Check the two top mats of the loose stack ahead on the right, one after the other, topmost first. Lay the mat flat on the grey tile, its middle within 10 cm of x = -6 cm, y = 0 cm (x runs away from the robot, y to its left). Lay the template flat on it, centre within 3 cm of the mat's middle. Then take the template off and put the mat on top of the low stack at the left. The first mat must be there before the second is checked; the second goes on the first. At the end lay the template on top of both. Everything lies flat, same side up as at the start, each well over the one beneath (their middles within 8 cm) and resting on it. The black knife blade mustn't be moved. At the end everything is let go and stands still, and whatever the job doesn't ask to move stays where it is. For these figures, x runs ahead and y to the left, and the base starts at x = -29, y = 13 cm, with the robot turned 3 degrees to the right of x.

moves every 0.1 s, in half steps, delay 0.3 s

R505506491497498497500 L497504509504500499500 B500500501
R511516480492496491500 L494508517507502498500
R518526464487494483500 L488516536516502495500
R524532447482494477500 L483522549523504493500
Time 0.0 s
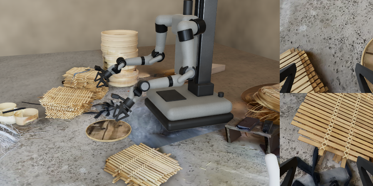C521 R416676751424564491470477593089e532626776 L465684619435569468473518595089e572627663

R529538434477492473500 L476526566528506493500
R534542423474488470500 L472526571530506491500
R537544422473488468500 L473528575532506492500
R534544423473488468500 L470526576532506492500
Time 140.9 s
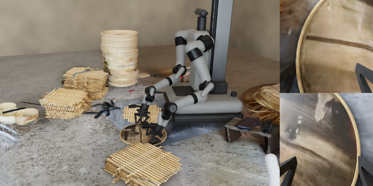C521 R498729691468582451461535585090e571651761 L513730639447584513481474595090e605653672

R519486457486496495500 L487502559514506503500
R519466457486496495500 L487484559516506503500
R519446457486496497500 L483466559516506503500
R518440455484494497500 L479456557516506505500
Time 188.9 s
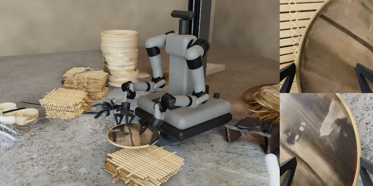C521 R476705635490584447432533565090e532659720 L510704593449585487441477577091e592660652

R578466333484482491500 L517498425510500513500
R577466335484482491500 L514498425509500514500e512464434
R568478356484484491500 L502510444509502514500
R563488377484486491500 L492522461508504513500
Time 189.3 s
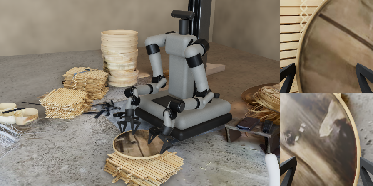C521 R485706610493584446428533561090e531653702 L523706571451586485436476573091e596655640

R545502421487490490500 L472534501510508513500
R539508452488492489500 L459538527509510512500
R530498467489496492500 L450524540510510513500
R531488469489496492500 L451512538510508513500
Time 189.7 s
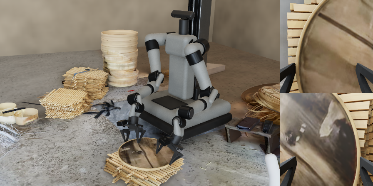C521 R492708590496583445424534555090e526643688 L532709554451585482432476570091e598649630

R520482477487494490500 L462500524509508514500
R511488488490494490500 L475498513508510513500
R499494502490496490500 L488498503508508513500
R486498512492496494500 L501496488506506509500
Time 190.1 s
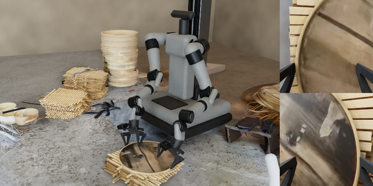C521 R492712589497583444424534555090e524641686 L533713553452586483432476570091e597648629

R475498519 L510494480502504507500
R473502525 L521494473
R482504517 L515500487
R494500505 L505502496
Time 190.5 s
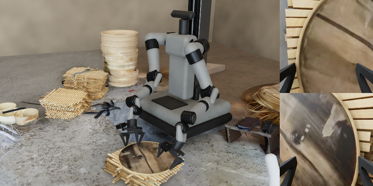C521 R491711591502580440424541551090e523643689 L533713552446583488437469571090e598646627

hold
hold
hold
hold
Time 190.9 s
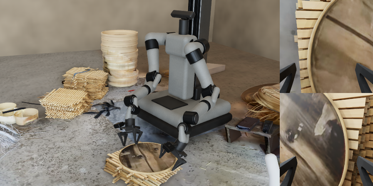C521 R488712593502580440424540551090e522644691 L535712550446583488437470571090e599645625

hold
hold
hold
hold
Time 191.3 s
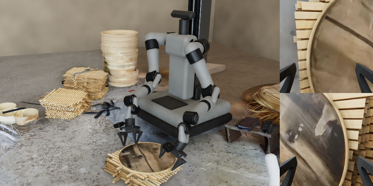C521 R488711593502580440424540551090e522644691 L535712550445583488437469572090e599645625

hold
R500486503 L504488501
R501470506 L506472502
R487446520500504503500 L497446510
R479442541503508502500 L489436522
R447462573502514504500 L456454544498502499500
R429484594504518505500 L430474560497502500500
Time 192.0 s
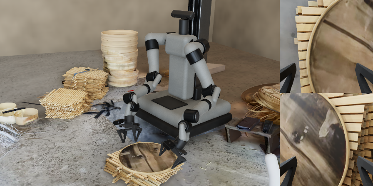C521 R488705593502579439424541550090e523645693 L534708550444582488438468572090e600645626

R416500610505520506500 L409488577499502504500
R414500610505520506500 L408488578
R414492603502520507500e504522541 L412484569499500502500
R414488600501520508500e501518536 L411482568496502502500
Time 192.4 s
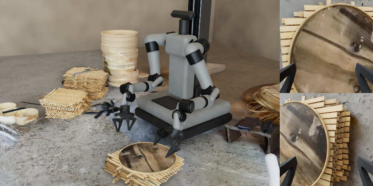C521 R476696607494579439427538557090e525651700 L525698558443581487439469573090e598648629

R415490601502520507500 L412478563496502502500
R417492603502518507500 L412476563496502502500
R427490590502516507500 L422478556
R435488576502514507500 L431482551496500502500
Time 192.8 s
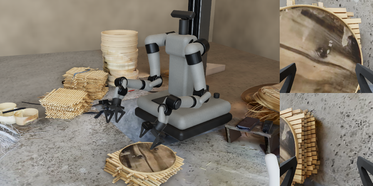C521 R458693628482579442435534567090e525655708 L507695573441580488441468574090e588653637

R454494553500510503500 L453486532e472504517
R467496537500506503500 L467490523e483502509
R484496515 L485492506
R492496504 L494500501
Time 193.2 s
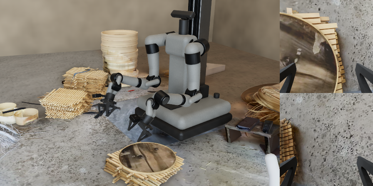C521 R444692646472579446442531575090e522656715 L492692585440579488443468576090e579655643

hold
hold
hold
hold
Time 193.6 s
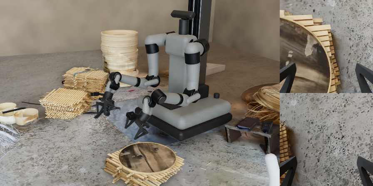C521 R441691649471579446443530576090e521656717 L489691587440579488443468576090e577655644

hold
hold
hold
hold
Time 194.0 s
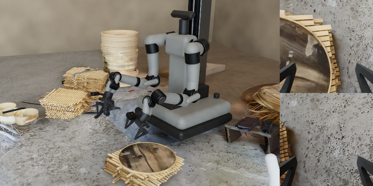C521 R441691649471579446443530576090e521656717 L489691587440579487443469576090e576655644

hold
hold
hold
hold
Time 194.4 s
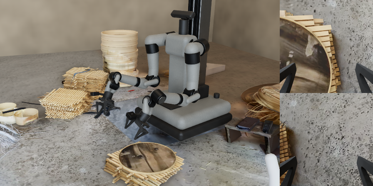C521 R441691649470579446443530576090e521656717 L489691587440579487443469576090e576655644

hold
hold
hold
hold
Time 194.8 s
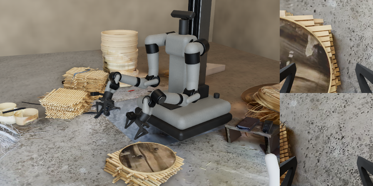C521 R441691649470579446443530576090e521656717 L489691587440579487443469576090e576655644

hold
hold
hold
hold
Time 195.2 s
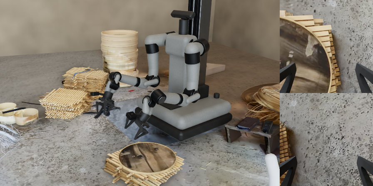C521 R441691649470579446443530576090e521656717 L489691587440579487443469576090e576655644

done
